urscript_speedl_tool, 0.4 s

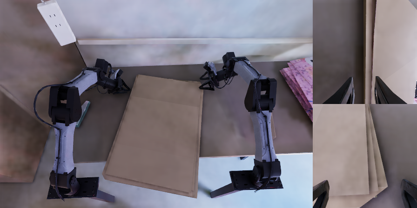R 251 819 647, -82 57 1, 21 28 94, 91. L -180 824 600, 71 70 11, 71 -70 -11, 28. Camera 863, -1 85 52, 100 1 0

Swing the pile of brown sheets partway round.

speedl(in_tool([-0.001, -0.001, -0.001, 0.01, 0.00, -0.01]), a=5) # right
rq_move(17) # right
speedl(in_tool([-0.001, -0.001, -0.001, 0.00, 0.00, 0.00]), a=5) # left
rq_move(183) # left
